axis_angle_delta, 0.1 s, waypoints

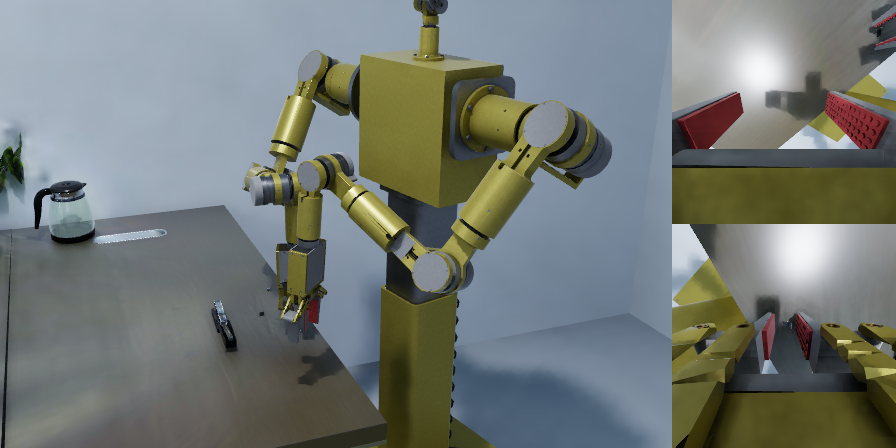R 298 -76 29, -5 -6 -100, 83 -56 -1, 24. L 380 80 99, 3 -6 -100, -85 -53 0, 83. Base. Camera 1125 1329 872, -52 -78 -34, -83 55 0

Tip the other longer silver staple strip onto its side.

right position: 0.1 -0.3 -0.3; rotation: -0.19 0.03 -0.98 0.8; gripper: 2.5
left position: 0.0 0.0 0.1; rotation: 0.32 0.88 0.36 0.3
base: 0.0 0.0 0.0
